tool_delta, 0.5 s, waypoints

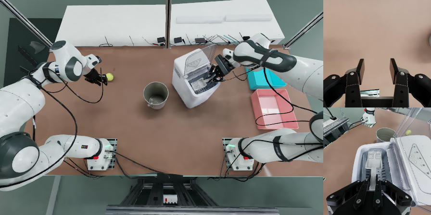R 316 798 471, -52 84 -17, -40 -6 91, 19. L -416 793 442, 12 99 0, 99 -12 0, 45. Camera 1066, -1 95 32, 100 1 0

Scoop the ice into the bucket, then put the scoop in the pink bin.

R494506471504499500482 L500500500500500500499
